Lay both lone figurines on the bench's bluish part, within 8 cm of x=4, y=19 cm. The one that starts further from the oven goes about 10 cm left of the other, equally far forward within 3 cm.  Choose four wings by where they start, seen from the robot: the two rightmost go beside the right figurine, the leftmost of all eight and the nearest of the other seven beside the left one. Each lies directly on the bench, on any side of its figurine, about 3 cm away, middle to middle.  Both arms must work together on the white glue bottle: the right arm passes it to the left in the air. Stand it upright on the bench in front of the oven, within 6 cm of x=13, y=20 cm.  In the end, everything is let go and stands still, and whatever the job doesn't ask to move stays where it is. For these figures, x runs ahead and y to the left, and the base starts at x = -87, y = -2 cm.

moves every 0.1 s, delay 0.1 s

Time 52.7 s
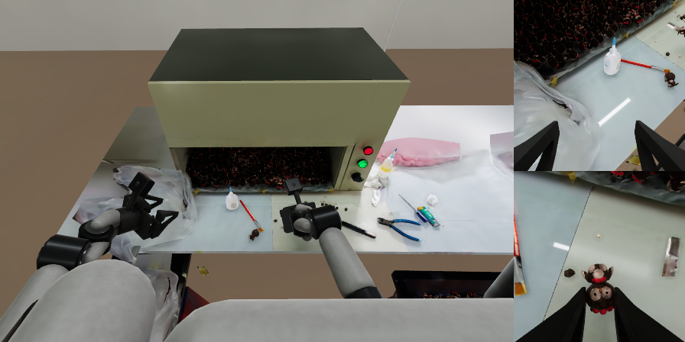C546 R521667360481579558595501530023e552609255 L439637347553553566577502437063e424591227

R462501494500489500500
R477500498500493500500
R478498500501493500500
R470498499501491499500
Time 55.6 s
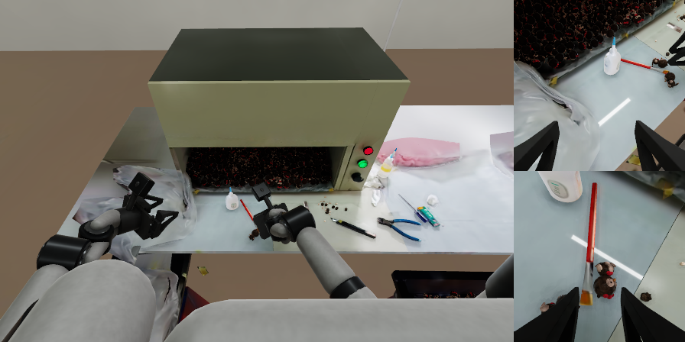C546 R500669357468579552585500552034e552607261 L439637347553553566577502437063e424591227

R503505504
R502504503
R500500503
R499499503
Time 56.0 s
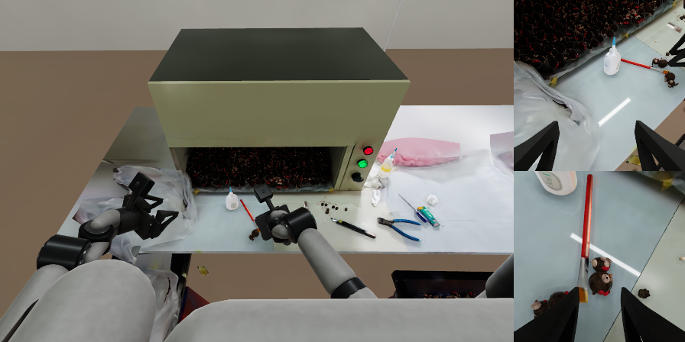C546 R501671357468580552586501552034e552607261 L439637347553553566577502437063e424591227

R499499503
R500499503
R499499503
R500499503
R499499503
R499499503
R500499503
R499499503
R499499503
R499499503
R499499503
R499499503
R500500503
R501500502
hold
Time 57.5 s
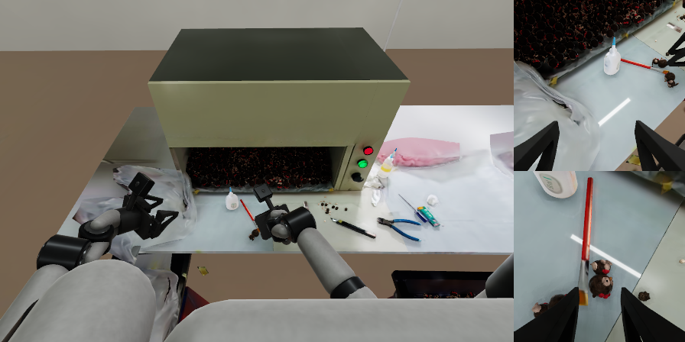C546 R501671358468579552586501552034e551607261 L439637347553553566577502437063e424591227

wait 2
R500502502
R499505504
R497509505
R496511506
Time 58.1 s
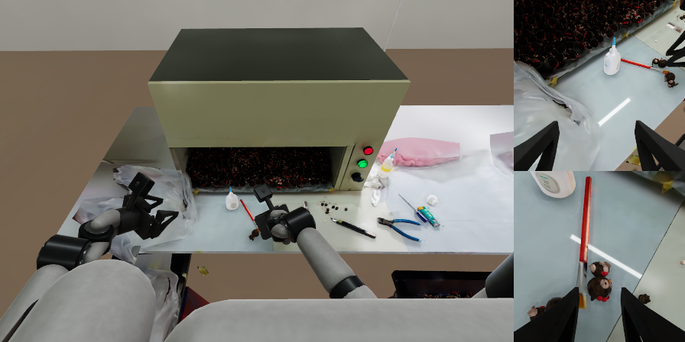C546 R501672359468579552586501552034e551607262 L439637347553553566577502437063e424591227

R497511505
R498509504
R498506502
R499504501
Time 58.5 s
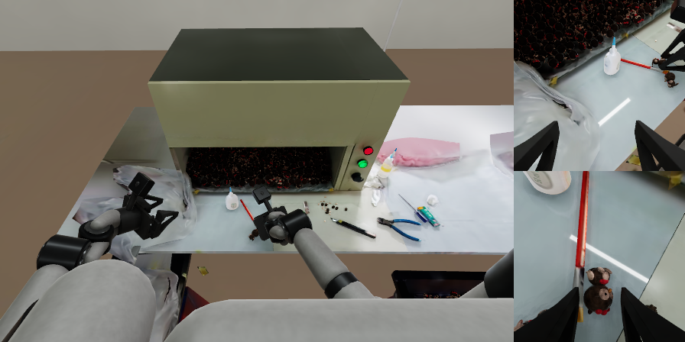C546 R500676360468579552586501551034e549606264 L439637347553553566577502437063e424591227

R499502501500500500495
R500502500499500500495
R501502499499499500490
R501502499499499499490
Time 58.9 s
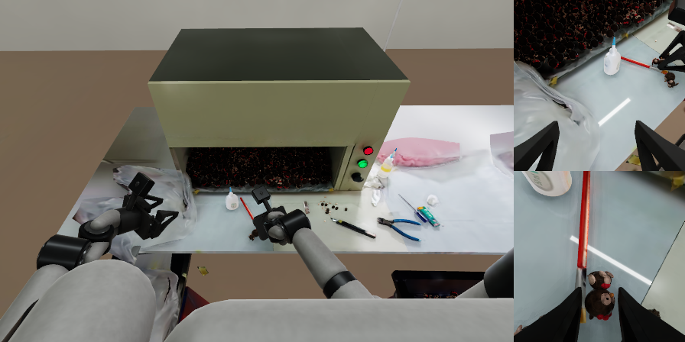C546 R500677361468579552586501551028e548606265 L439637347553553566577502437063e424591227

R501501499500500499490
R501502499500500499490
R501502498500500500495
R501502498499500500495
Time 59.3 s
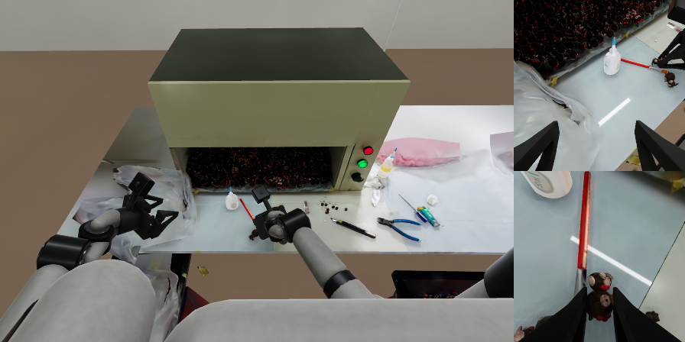C546 R499677361467579552586501552021e548606265 L439637347553553566577502437063e424591227

R500497498499500500495
R501492498500500499505
R502484496
R502478494
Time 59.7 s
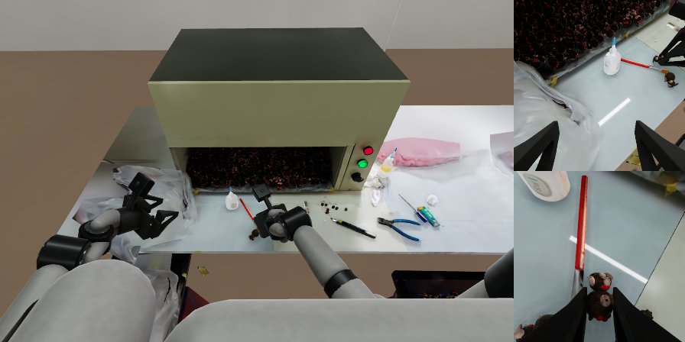C546 R500674362468579553586500552021e549606265 L439637347553553566577502437063e424591227

R502484494
R502490494
R502498494
R500500496
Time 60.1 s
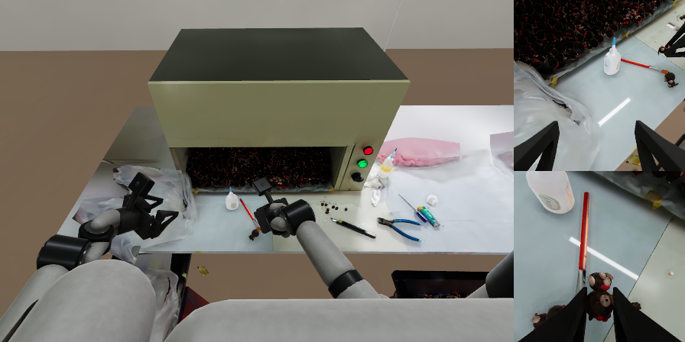C546 R501667361468579553586500552021e551606263 L439637347553553566577502437063e424591227

R500503496
R500503496
R500502496
R500502496
R500502496
R500502496
R500502496
R500502497
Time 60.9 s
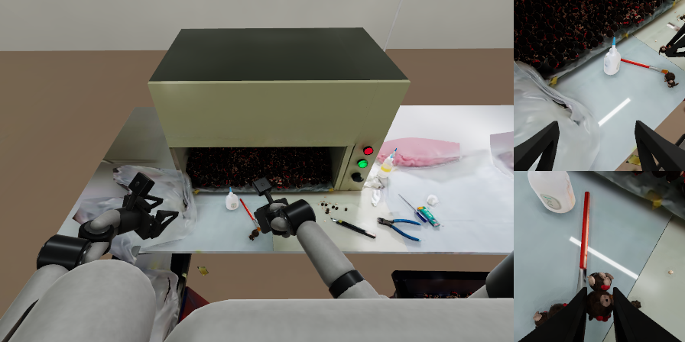C546 R501667360468579553586500552021e551606263 L439637347553553566577502437063e424591227

hold
hold
hold
R496500498500499500500
R491500497500498501500
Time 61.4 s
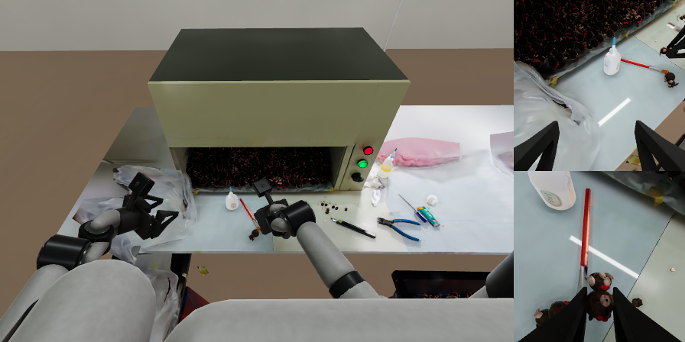C546 R501668360468579552585500552021e551607263 L439637347553553566577502437063e424591227

R480499494500495501500
R471499491499492500500
R465499489500490500500
R465497493500490500500
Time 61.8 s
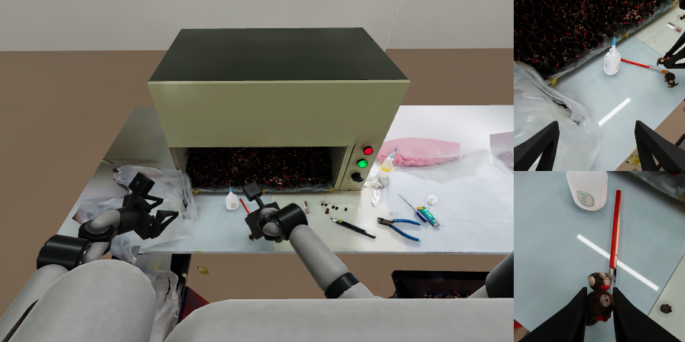C546 R492668356464579549581501558021e550606263 L439637347553553566577502437063e424591227

R469497495501491500500
R467499495501491500500
R468501495501492500500
R475501496500494500500
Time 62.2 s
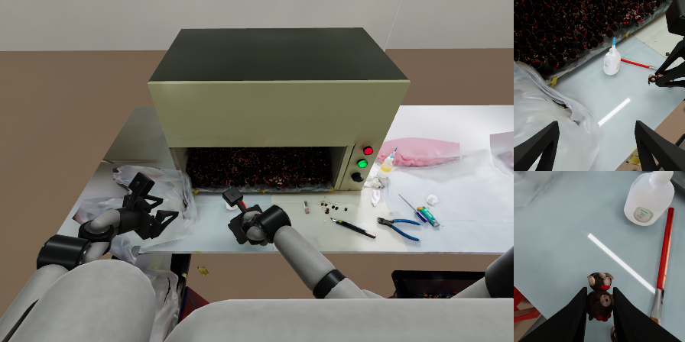C546 R480668351459580544574501568021e547605266 L439637347553553566577502437063e424591227

R481503499501495501500
R485507501501496501500
R488510498501496500500
R492508500
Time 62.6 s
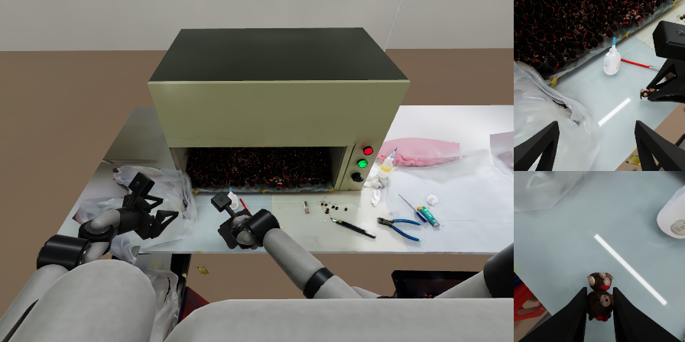C546 R473671349456580541570501572021e544604268 L439637347553553566577502437063e424591227

R496506503
R498506503
R499506504
R499504504
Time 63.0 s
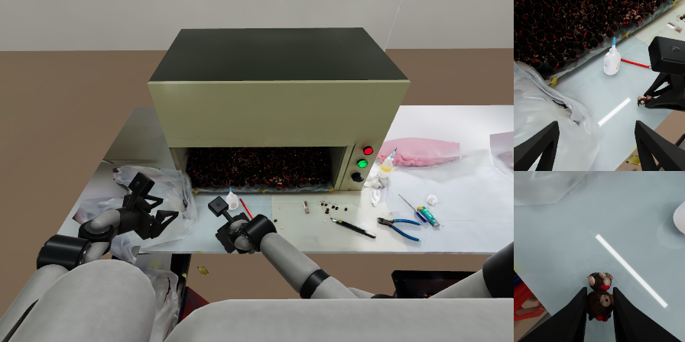C546 R471674349455579541568501573021e543603268 L439637347553553566577502437063e424591227

R498503504
R498504504
R499503503
R500502503
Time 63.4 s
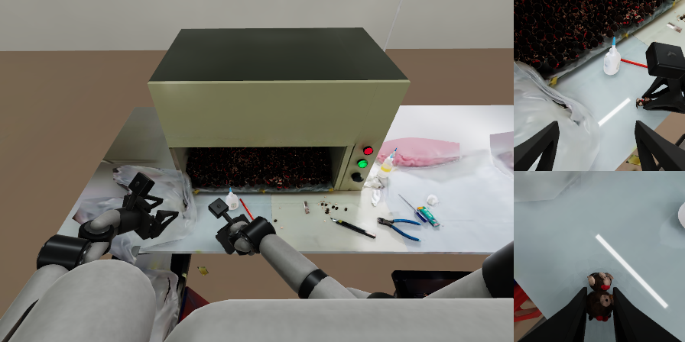C546 R471676349455579541568501573021e542603269 L439637347553553566577502437063e424591227

R500502503
R500501503500499500515
R501501502500499500515
R501501502500500500511
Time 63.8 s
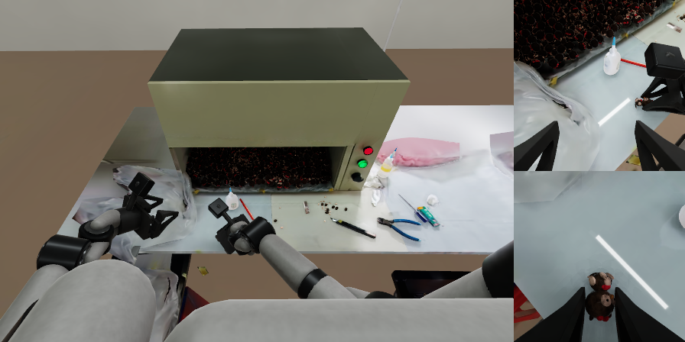C546 R471677349455579541568501573029e541603269 L439637347553553566577502437063e424591227

R501501502
R500500502
hold
hold
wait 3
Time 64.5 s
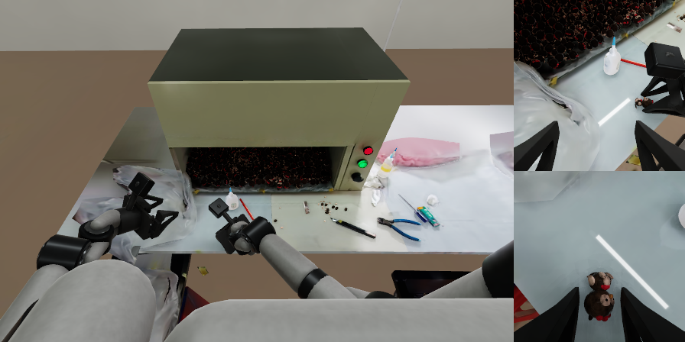C546 R471677349455579541568501573034e541603269 L439637347553553566577502437063e424591227

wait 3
R500496501
R501491501
R504481501
R507475501
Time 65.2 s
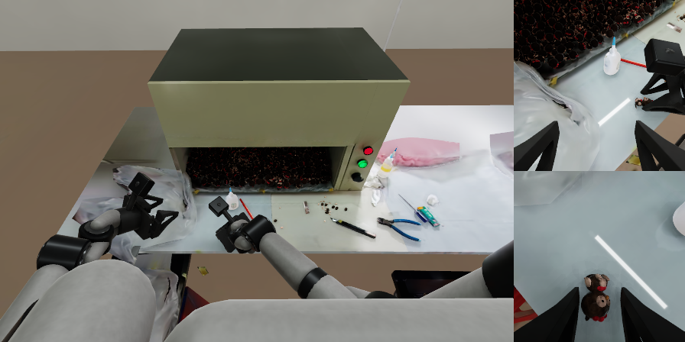C546 R471674350455579542569501573034e542603269 L439637347553553566577502437063e424591227

R518478503
R529483504499501499500
R524492502
R525499503
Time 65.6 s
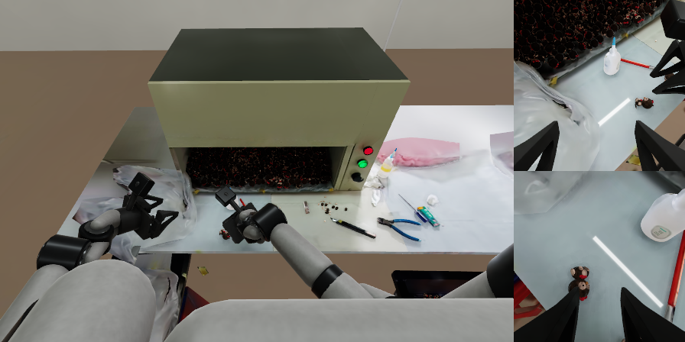C546 R478666352455579542569500572034e549604268 L439637347553553566577502437063e424591227

R531502504498501500500
R541502508499503499500
R526501505
R522501502
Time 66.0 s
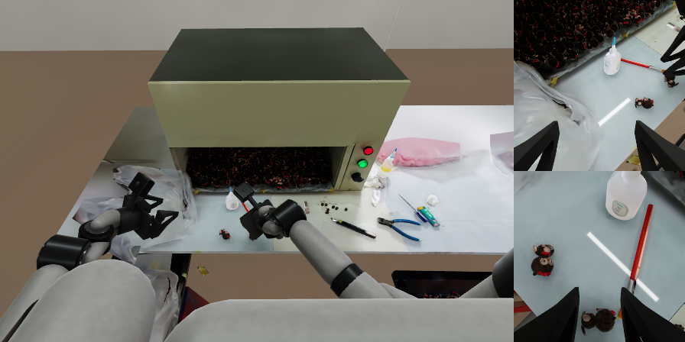C546 R490666355457580543571500570034e555604267 L439637347553553566577502437063e424591227

R527500503499501500500
R539500508
R527501505
R524501504499501500495
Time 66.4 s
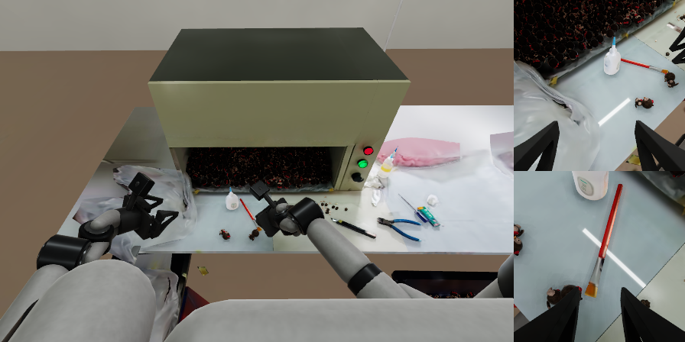C546 R501667357459580543572500569034e561604266 L439637347553553566577502437063e424591227

R527499505499502501495
R536498509
R526500506
R523500504500501500500
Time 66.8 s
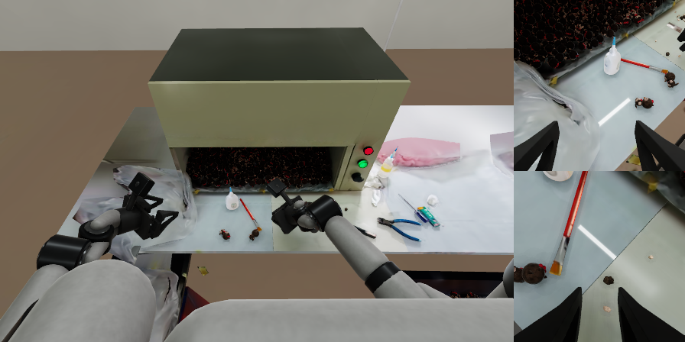C546 R513668359460581543574501567030e567603265 L439637347553553566577502437063e424591227

R527499506
R536499508500502500500
R527500504
R522499504
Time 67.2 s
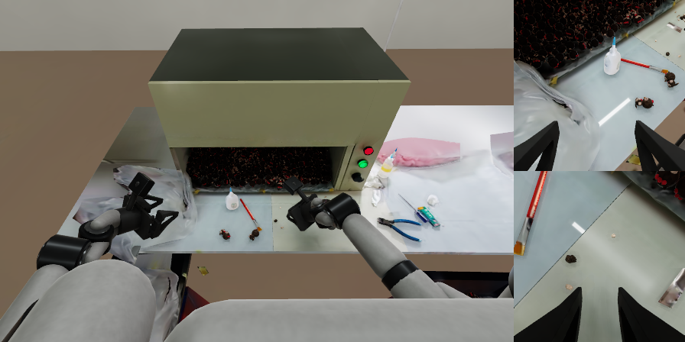C546 R525668362461581543576501566030e572602265 L439637347553553566577502437063e424591227

R526498506500501501500
R538499510
R526500506
R523502503500501499500
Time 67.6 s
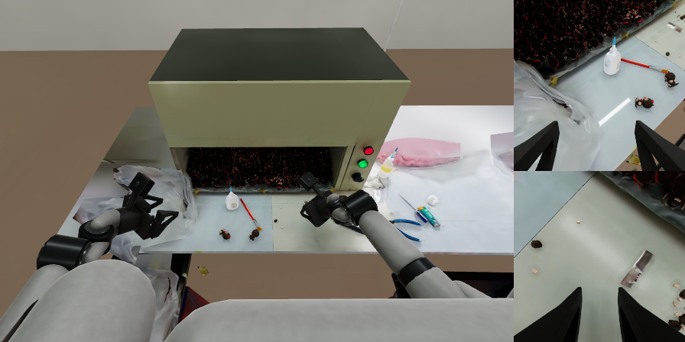C546 R536667365462581545577501564030e576600265 L439637347553553566577502437063e424591227

R528503504
R538503506499502500500
R528503504
R523501504499501500495
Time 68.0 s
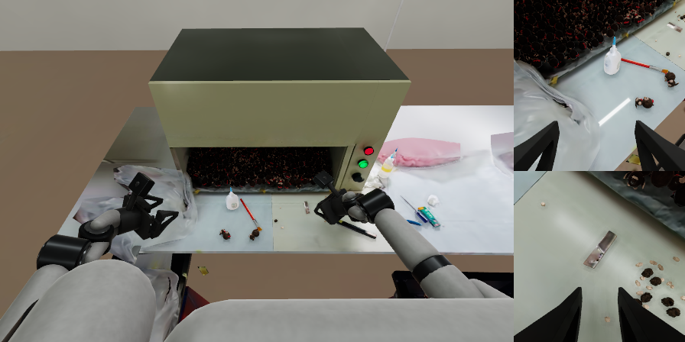C546 R547668368463581545578500563030e580599266 L439637347553553566577502437063e424591227

R527502505499501500495
R537502507
R527500505
R522502504499501500500
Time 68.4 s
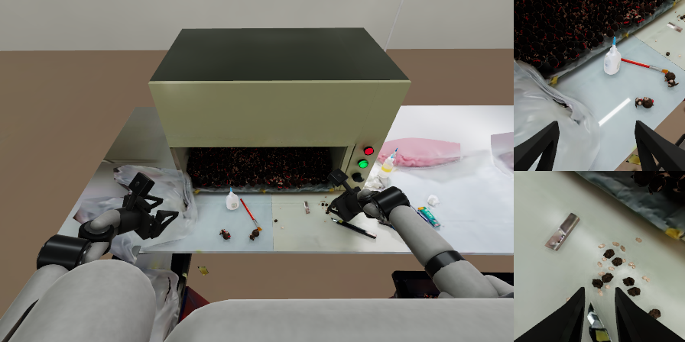C546 R558669370465582545579500561025e583597267 L439637347553553566577502437063e424591227

R521503505
R525503505499502500500
R519500506
R512500504
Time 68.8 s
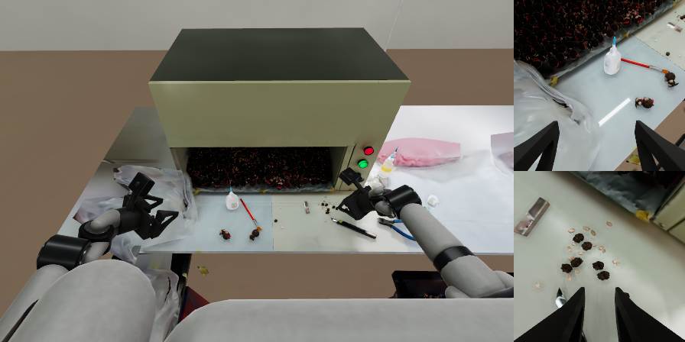C546 R566670372465582545580501560025e584595269 L439637347553553566577502437063e424591227

R510502503
R509504502500501500500
R510504502
R506503503
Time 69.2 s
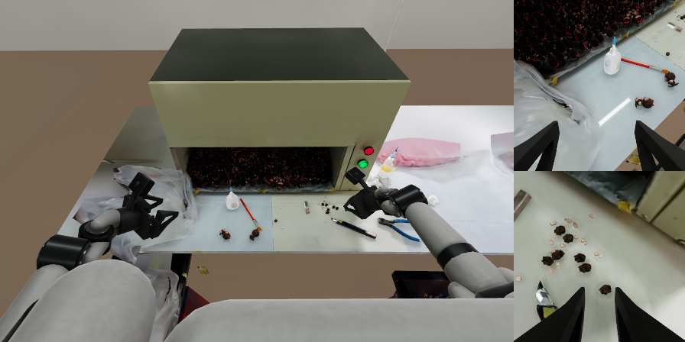C546 R571671373466582545581501559025e585594271 L439637347553553566577502437063e424591227

R505502504
R504501503
R502502503
R500504503
